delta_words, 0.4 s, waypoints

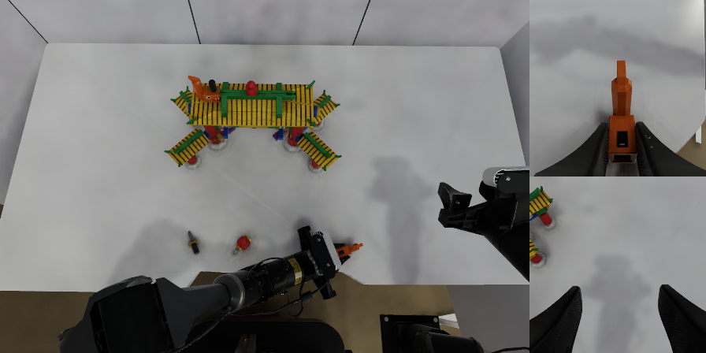R 319 517 137, -4 71 70, 100 0 5, 59. L 164 732 55, 82 50 29, 33 -1 -94, 20. Camera 750, 0 96 29, 100 0 0

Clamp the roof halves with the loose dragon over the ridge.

R right 0 open 1 L left 11 up 25 away 9 tipaway 1 ccw 1 tipleft 2 close 20
